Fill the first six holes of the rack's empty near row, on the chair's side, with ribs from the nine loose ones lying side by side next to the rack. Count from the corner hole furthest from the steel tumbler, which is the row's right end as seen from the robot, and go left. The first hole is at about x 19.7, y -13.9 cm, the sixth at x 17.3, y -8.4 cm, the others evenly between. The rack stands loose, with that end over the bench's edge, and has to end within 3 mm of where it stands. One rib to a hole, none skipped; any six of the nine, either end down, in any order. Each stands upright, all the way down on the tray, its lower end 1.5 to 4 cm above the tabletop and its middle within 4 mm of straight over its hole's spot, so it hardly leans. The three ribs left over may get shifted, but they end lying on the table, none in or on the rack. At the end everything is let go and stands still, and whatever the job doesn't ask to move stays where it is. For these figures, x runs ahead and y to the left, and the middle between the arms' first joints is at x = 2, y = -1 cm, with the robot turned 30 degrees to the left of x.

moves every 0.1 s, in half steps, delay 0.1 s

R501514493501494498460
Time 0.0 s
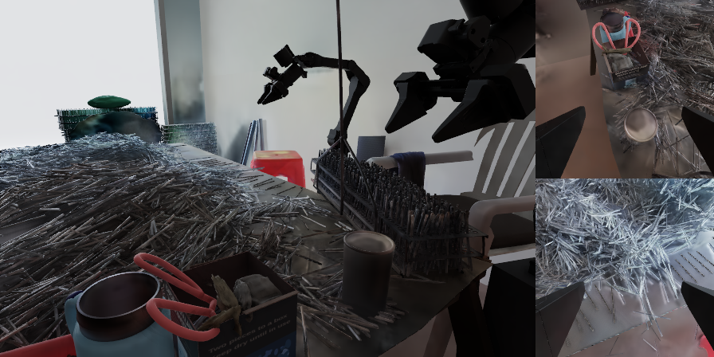C515 R491512571427566481475500597079 L546512357427565479473501596086

R502530486504490495460
R505562473505480491460
R509582463506472490471
R512614450506460487493
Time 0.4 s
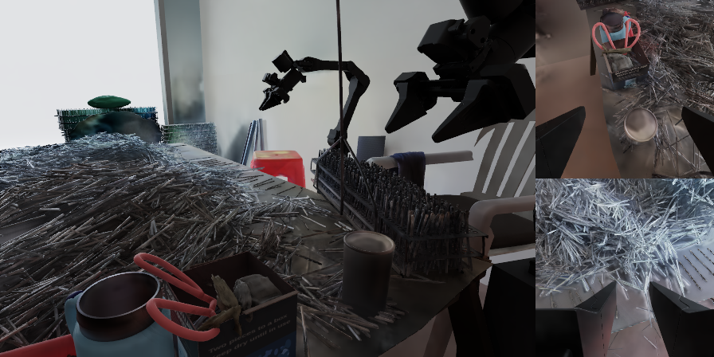C515 R492522567433570475464499593024 L546512357427565479473501596086

R516630442506454487500
R518638439505452491500
R520638440502452494500
R520622446500456500500
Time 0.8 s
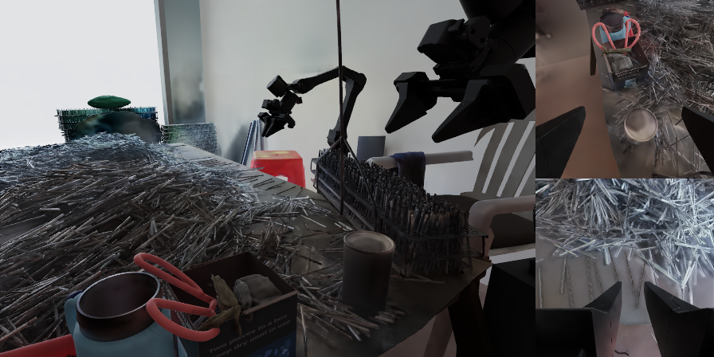C515 R496549555449575457436501577020 L546512357427565479473501596086

R519610450497460503500
R515590465499472504500
R513578476500480503500
R509554489499490502500
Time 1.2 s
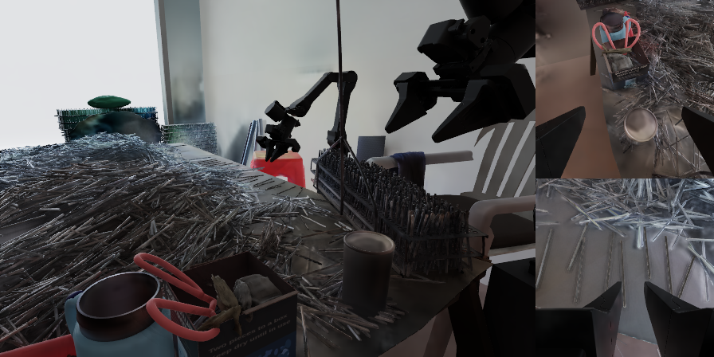C515 R500568548459574447421500562020 L546512357427565479473501596086

R505538497
R501518498
R500504500
hold
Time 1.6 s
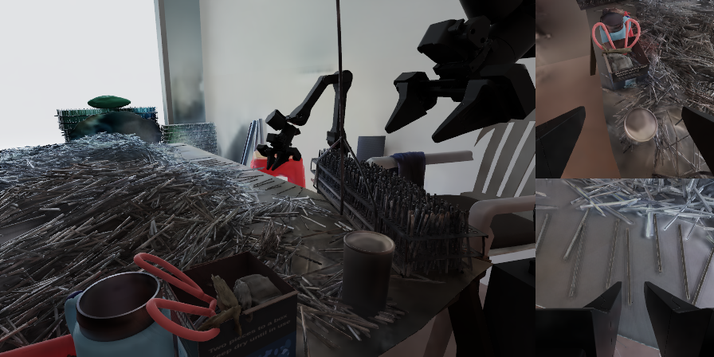C515 R501572548460573445420501560020 L546512357427565479473501596086

hold
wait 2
R500502497
R498506496
R497506497
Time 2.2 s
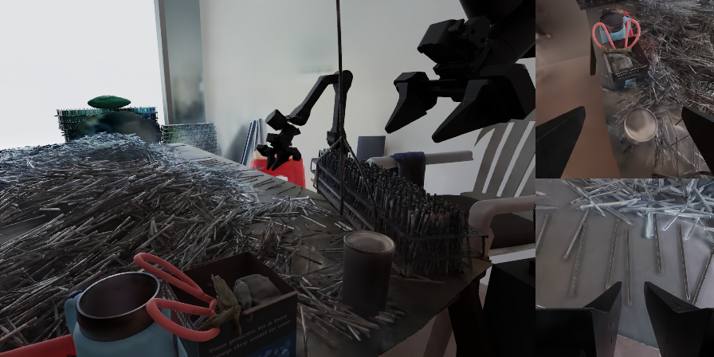C515 R500573547459573445420501560020 L546512357427565479473501596086

R498508499
R498510499
R500506497
R500506497
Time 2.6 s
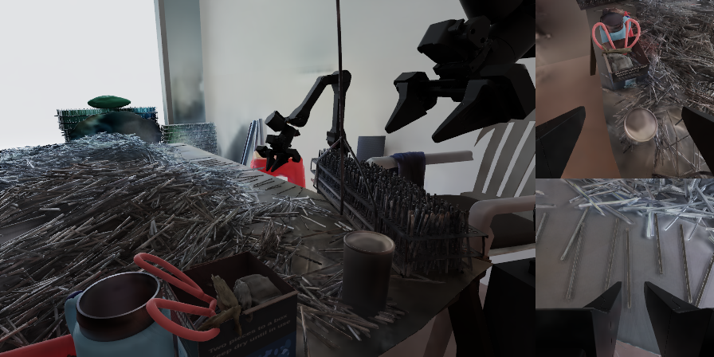C515 R500574547459573445420501560020 L546512357427565479473501596086

R498508499
R500506500
R501506498
R501510498
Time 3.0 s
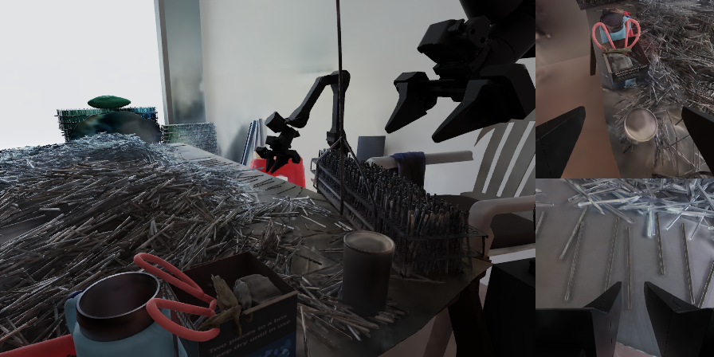C515 R500575546459573445420501560020 L546512357427565479473501596086

R498510499
R500510500
R500510500
R500510500
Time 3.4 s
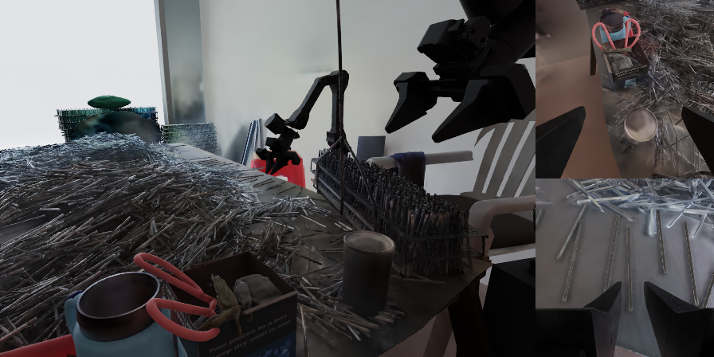C515 R500577546459573445420501560020 L546512357427565479473501596086

R500510500
R501510498
R502510501
R503512500
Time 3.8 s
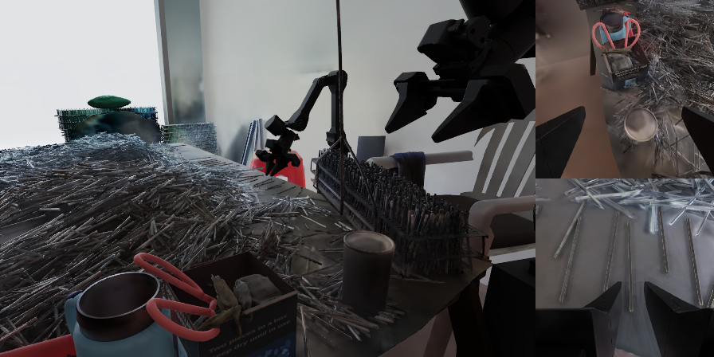C515 R500578546459573445420501560020 L546512357427565479473501596086

R502510501
R500510500
R500510500
R500510500
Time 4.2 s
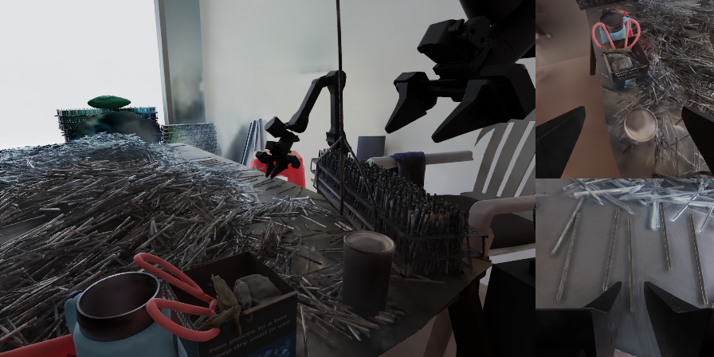C515 R500580546459573445420501560020 L546512357427565479473501596086

R502508501
R502510501
R502510501
R502512501
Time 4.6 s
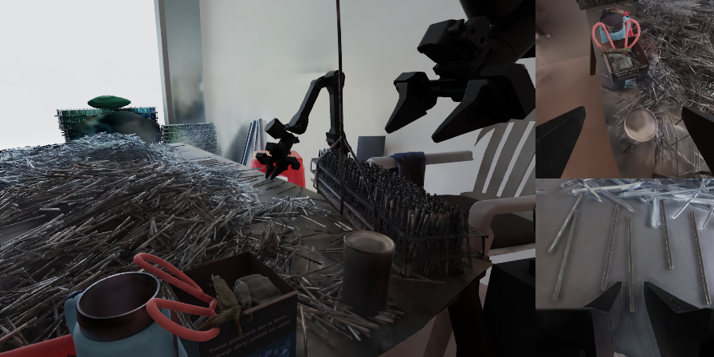C515 R499581546459572445420500560020 L546512357427565479473501596086

R500500500
R500500500500500500500
hold
hold
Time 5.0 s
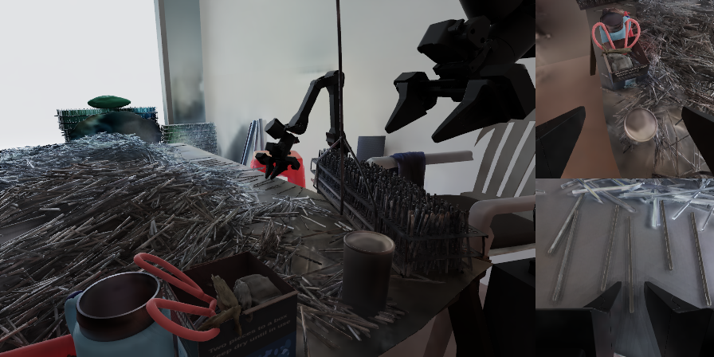C515 R499581546459572444420500560020 L546512357427566479473501596086

R502502501501500498481
R502500501500500500480
R502500501500500500493
hold
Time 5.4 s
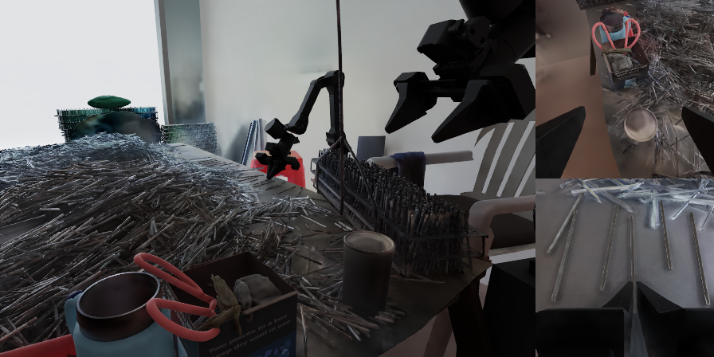C515 R499581546458572445420500560001 L546512357427566479473501596086

R503486500
R502470501
R500440500
R499420502
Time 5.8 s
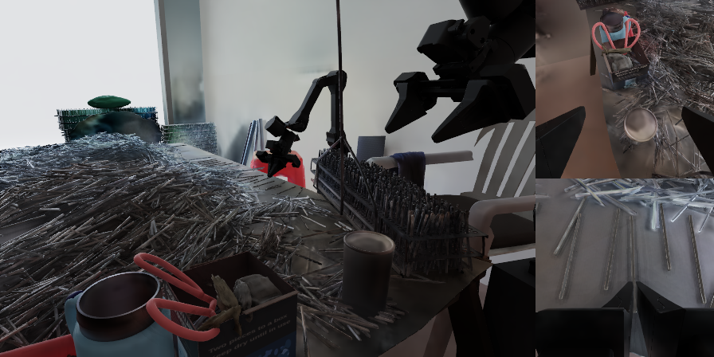C515 R500573546459573445420501560001 L546512357427566479473501596086

R500426500
R500440500
R498468499
R498486499
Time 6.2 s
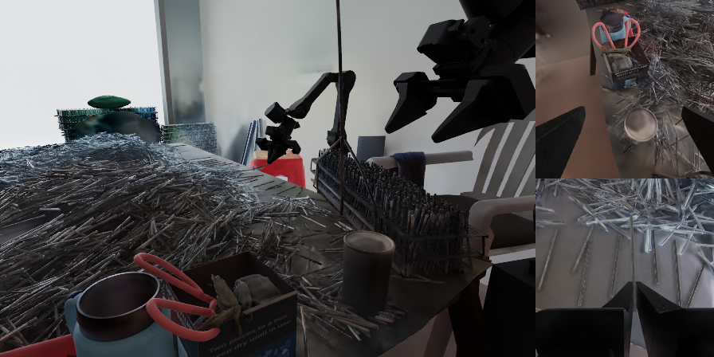C515 R500564546459573445420501560001 L546512357427566479473501596086

hold
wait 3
R507496498497506492500
R515492497493514483500
R529488494487526470500
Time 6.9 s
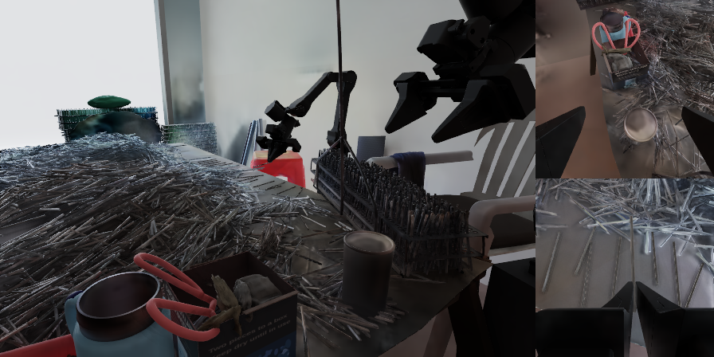C515 R502563546461574445425509565001 L546512357427566479473501596086

R538484493484534460500
R553478493481544449500
R565472493480552440500
R570472492481558436500
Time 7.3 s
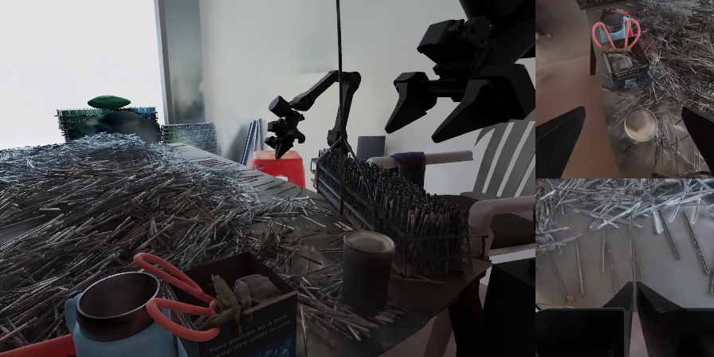C515 R512559544470579447452536580001 L546512357427566479473501596086

R570468492483562437500
R573470492486562440500
R574470490487564441500
R574470490489564440500
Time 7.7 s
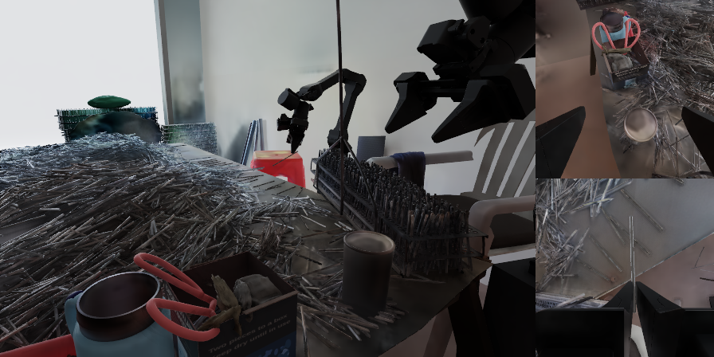C515 R526553542482585450509552585001 L546512357427566479473501596086

R573470489491564440500
R572470491493564441500
R571468488494566439500
R570468489496566441500
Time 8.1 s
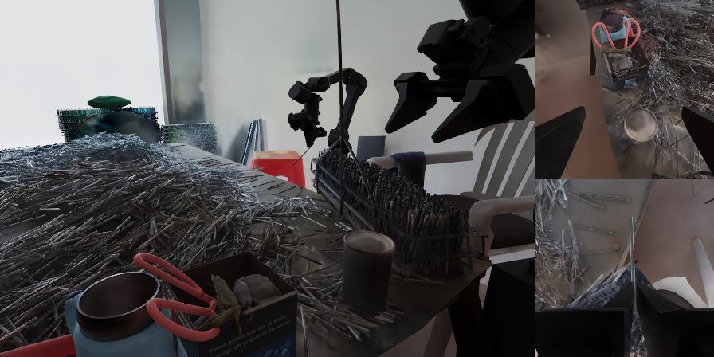C515 R542546540497588453570536562001 L546512357427566479473501596086

R571468488500564442500
R572468491503566442500
R573466492503566442500
R579460492502564443500
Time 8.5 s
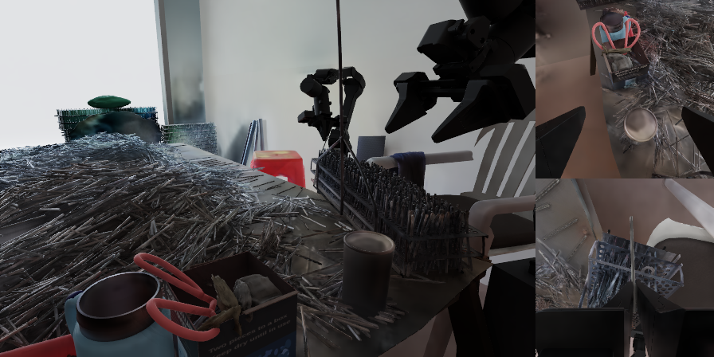C515 R554540538509588454596505527001 L546512357427566479473501596086

R584456488499562446500
R571452477480530472500
R553452466462504498500
R529468464462486520500
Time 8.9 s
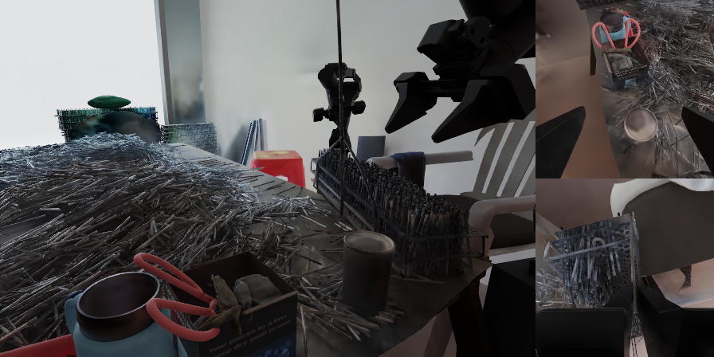C515 R568531533514580441599487505001 L546512357427566479473501596086

R515484468470482522500
R504502474483488517500
R506506478489492509500
R503506487
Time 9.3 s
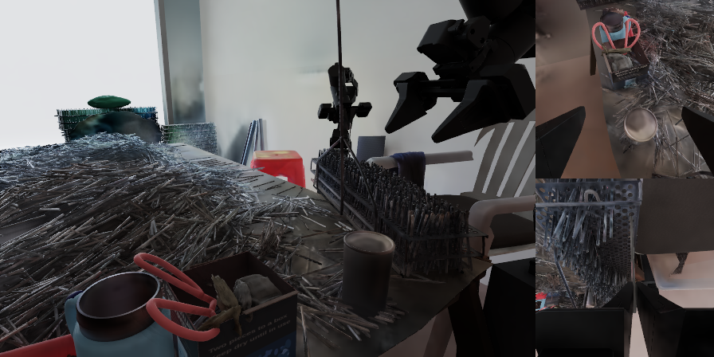C515 R570530528511571431599499515001 L546512357427566479473501596086

R501500496
hold
hold
R499500486
R498498472502500501500
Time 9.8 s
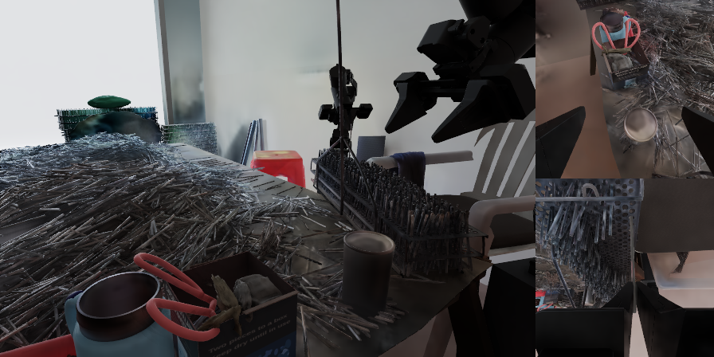C515 R570531526511572431599499515001 L546512357427566479473501596086

R498496451
R497498439502498501500
R498500448
R502500464
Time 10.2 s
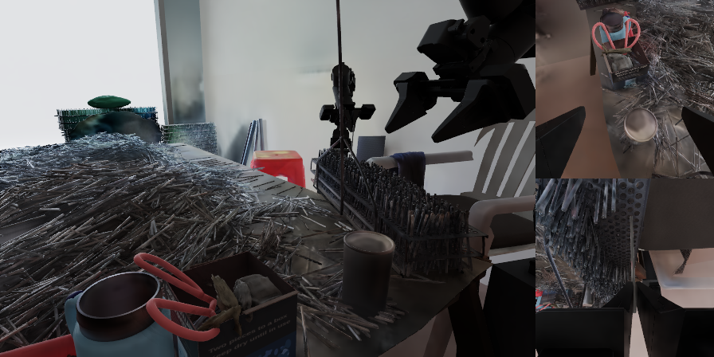C515 R570531516511572432599500516001 L546512357427565479473501596086

R500500484
R500498494
hold
hold
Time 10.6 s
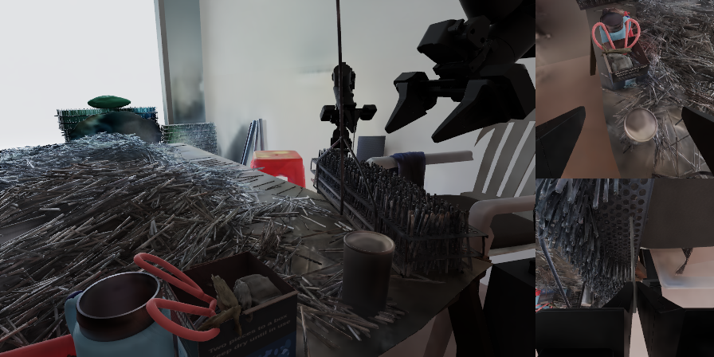C515 R570531514511572432599500516001 L546512357427565479473501596086

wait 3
R503502500
R507504501
R509504502
R507502501
R504504501
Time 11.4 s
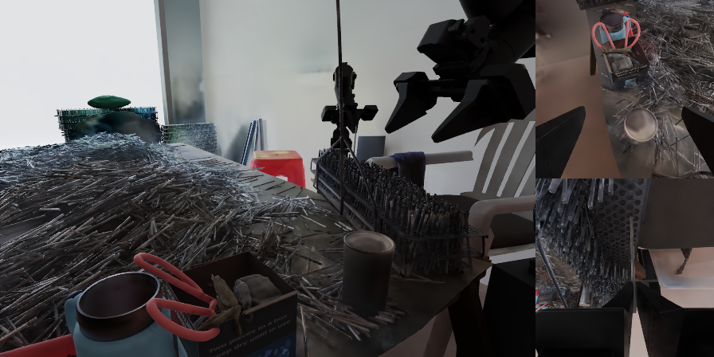C515 R571531515511572432599500516001 L546512357427565479473501596086

R504502501
R506504502
R507506501
R504508501
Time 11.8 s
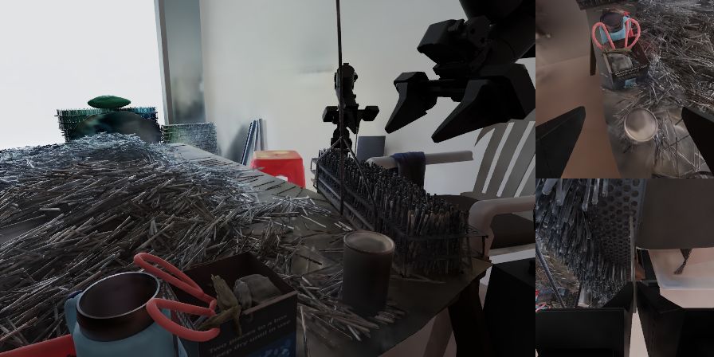C515 R572532515511572432599500516001 L546512357427565479473501596086

R502508501
R499510502
R500510500
R499508502
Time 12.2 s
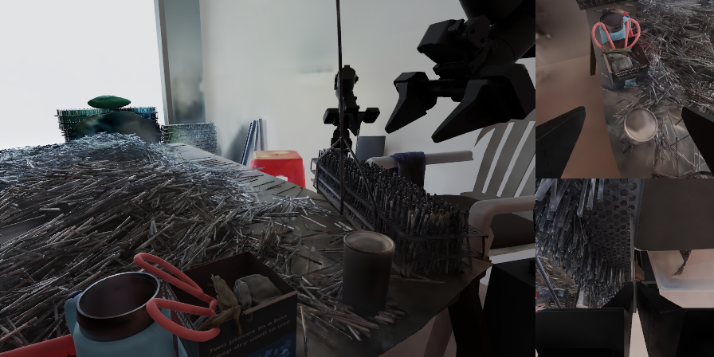C515 R573534515511572432599500516001 L546512357427565479473501596086

R499510502
R499508502
R500508500
R500506500
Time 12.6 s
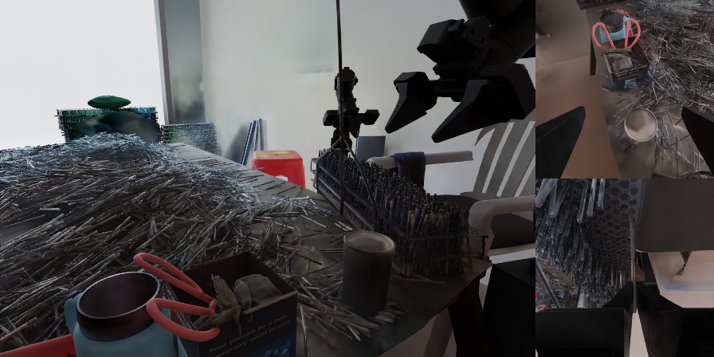C515 R573535515511572432599500516001 L546512357427566479473501596086

hold
hold
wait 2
R500510500
R500518500
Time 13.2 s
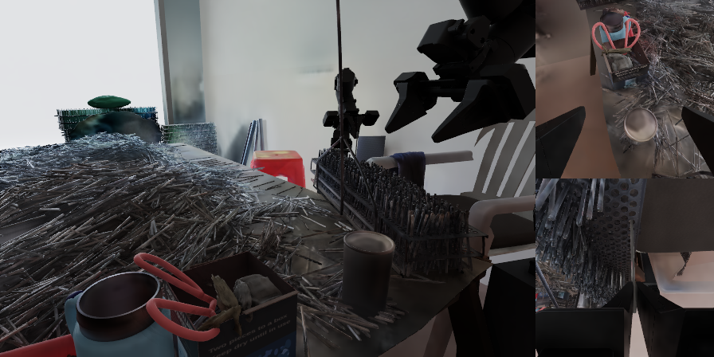C515 R573536515511572432599500516001 L546512357427566479473501596086

R500530500
R500538500
R500544500
R500542500
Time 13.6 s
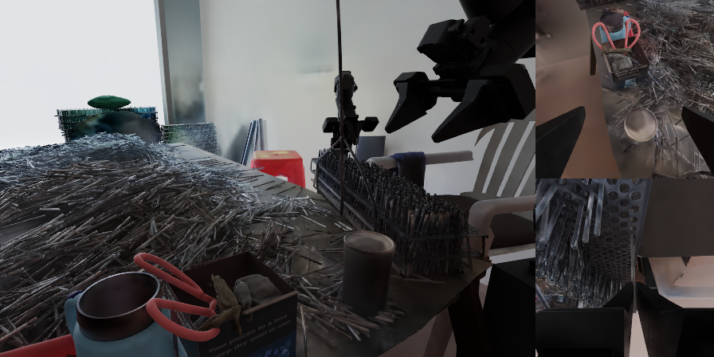C515 R573544515511572432599500516001 L546512357427566479473501596086

R500540500
R500536500
R500526500
R500520500
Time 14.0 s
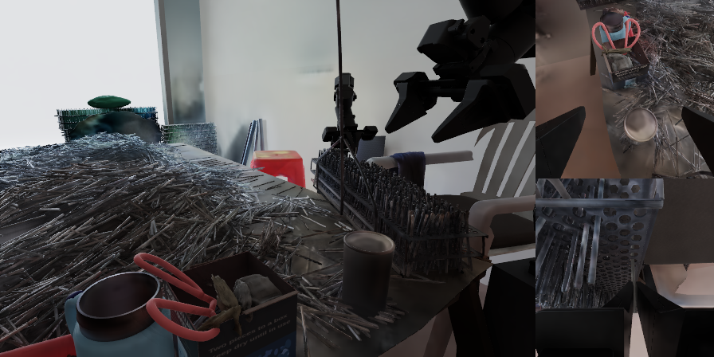C515 R573550515511572432599500516001 L546512357427566479473501596086

R503512500
R500508500
R500504500502500501516
R498502499502500501516
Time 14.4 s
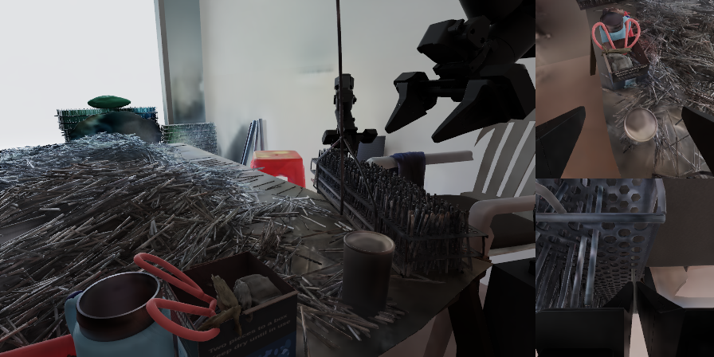C515 R573552516511573432599500516011 L546512357427566479473501596086

R498500499500500500513
hold
hold
hold
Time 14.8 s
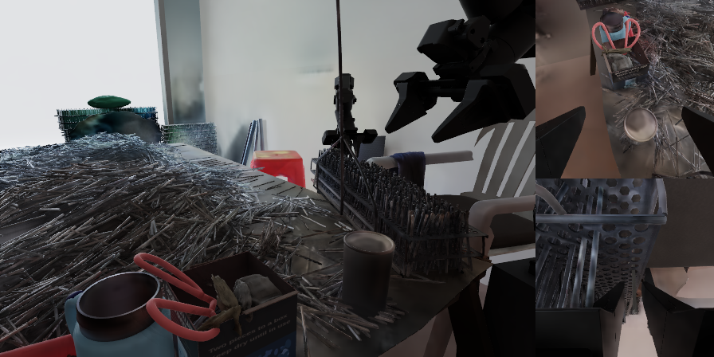C515 R573552515511573432599500516015 L546512357427566479473501596086

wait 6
R502490513502498501500
R502480525503498503500
R510480556512488508500
R517484581518480513500
R494504601526466528500
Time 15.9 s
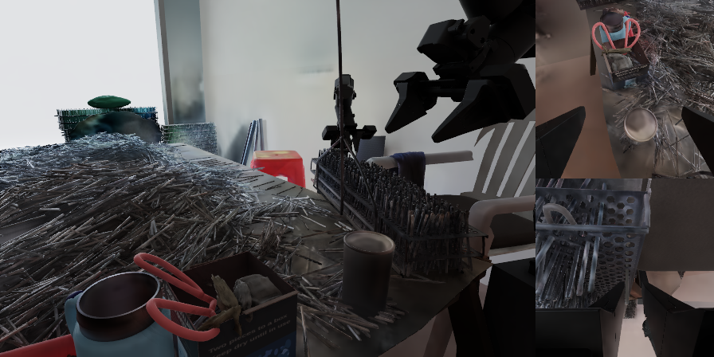C515 R574549528512580441596504526015 L546512357427566479473501596086

R468518607528458541500
R421528579521454552500
R387532545511458557500
R368534521505458558500
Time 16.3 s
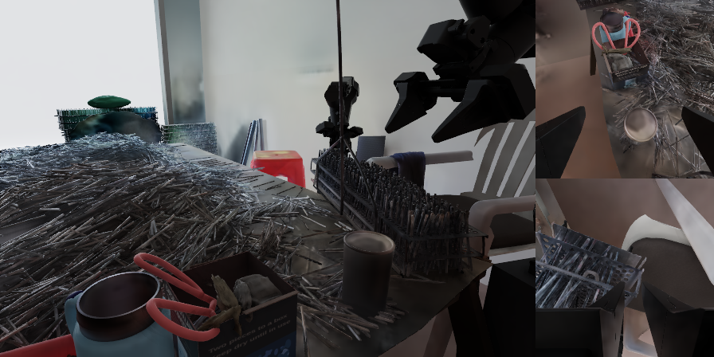C515 R558554542500588453577530556015 L546512357427566479473501596086

R369534513504454556500
R376532506503448558506
R384532500504444559506
R392530496507440562500
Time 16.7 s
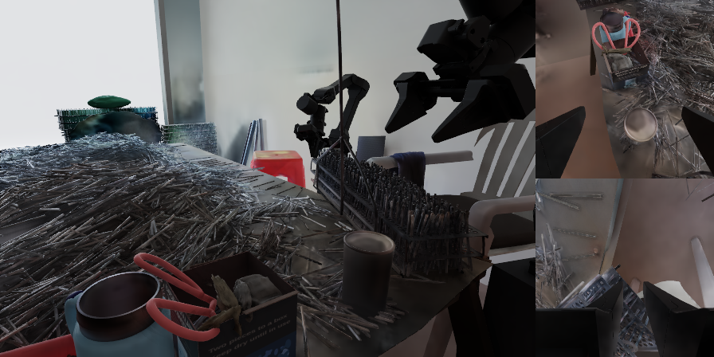C515 R534561543483585451535552578021 L546512357427566479473501596086

R399526494510438562500
R412524492514438563500
R417522492519440564500
R427522490524442563500
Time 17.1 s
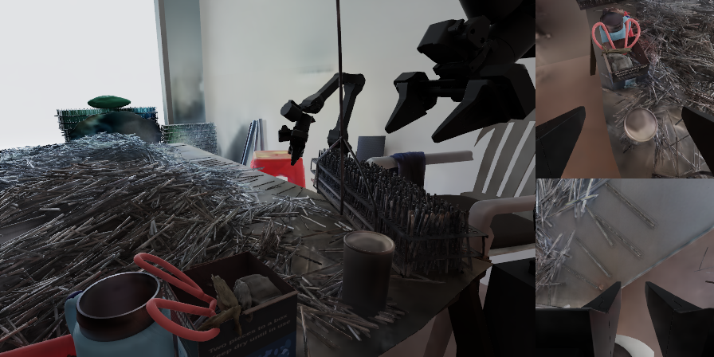C515 R519566542472581448483549585021 L546512357427566479473501596086

R430522489529444565500
R441522489528450559500
R448522489526456552500
R463526491523466541500
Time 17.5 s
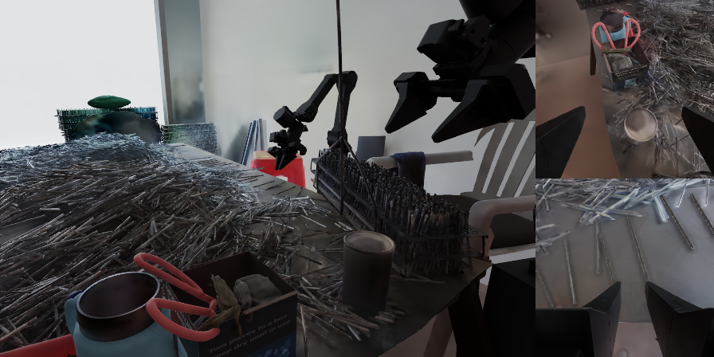C515 R505572540458575449436515575021 L546512357427566479473501596086

R470528492518472534500
R483528496513484522500
R491526498506492511500
R497516500
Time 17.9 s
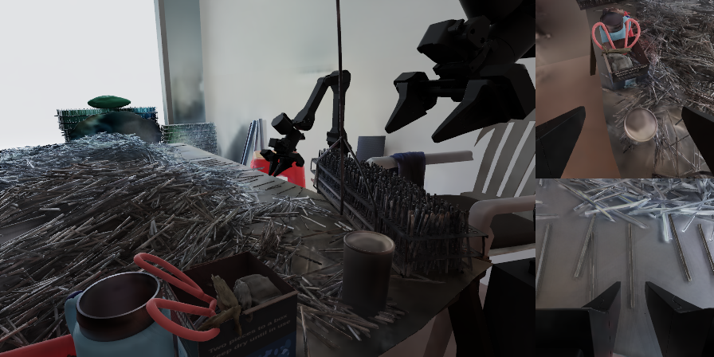C515 R502577539454573450427501568021 L546512357427566479473501596086

R499506502
R498498499
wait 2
R500502497
R495504496
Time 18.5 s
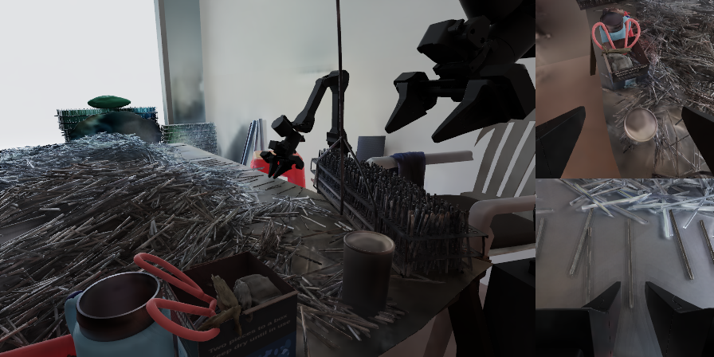C515 R502578539454573450427501568021 L546512357427566479473501596086

R497504497
R498504496
R498504496
R498508499
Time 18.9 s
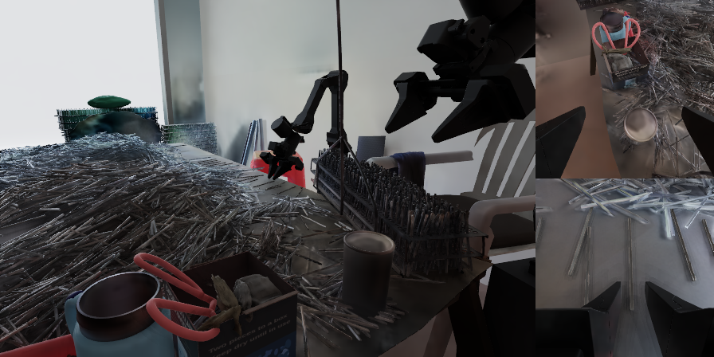C515 R502579538454573450427500568021 L546512357427566479473501596086

R498506499
R500508500
R500508500
R499508502
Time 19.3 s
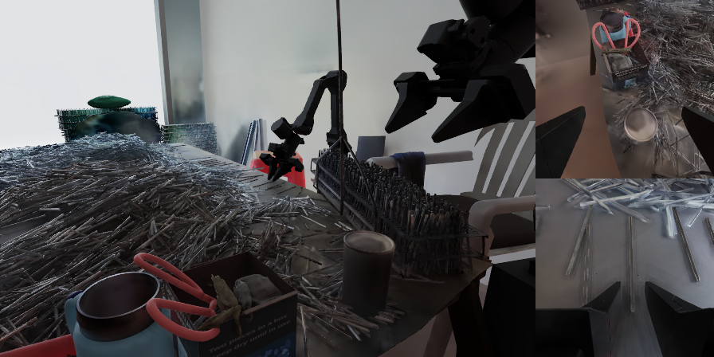C515 R502581538454573450427500568021 L546512357427566479473501596086

R499508502
R502510501
R500500500
hold
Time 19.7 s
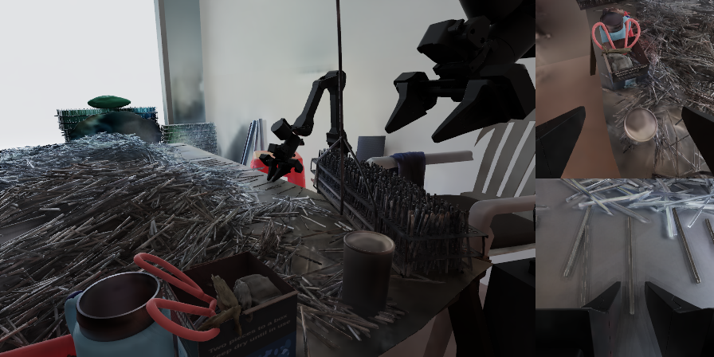C515 R501581538453572449427500568021 L546512357427566479473501596086

hold
hold
R502500501500500500479
R502500501500500500479
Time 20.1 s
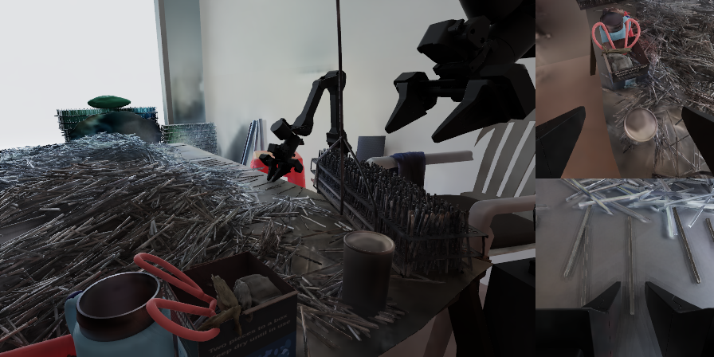C515 R501581538453573450427500568004 L546512357427566479473501596086

R501500498499500502493
hold
R502484501
R502468501
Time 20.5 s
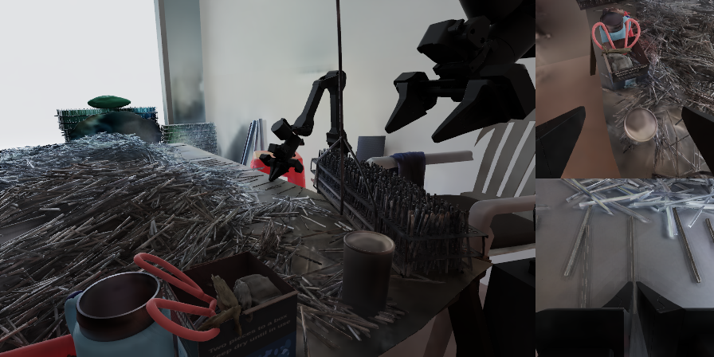C515 R502579538454573450427500568001 L546512357427566479473501596086

R499440502
R499420502
R500426500
R497440500
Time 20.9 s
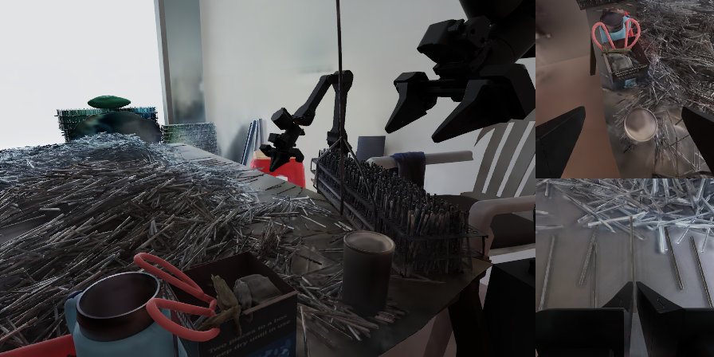C515 R502566538454573450427500568001 L546512357427566479473501596086

R498468499
R498486499
hold
hold
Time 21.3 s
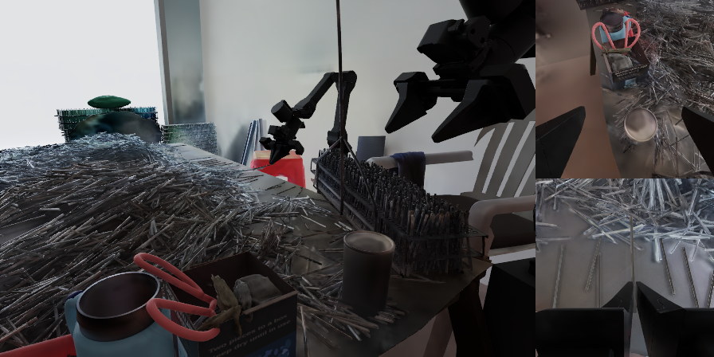C515 R502563538453573450427501568001 L546512357427566479473501596086

hold
R497496500
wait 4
R507496501497506492500
R514492499493512483500
R530486499487522470500
R540480500482530460500
R560472501481540446500
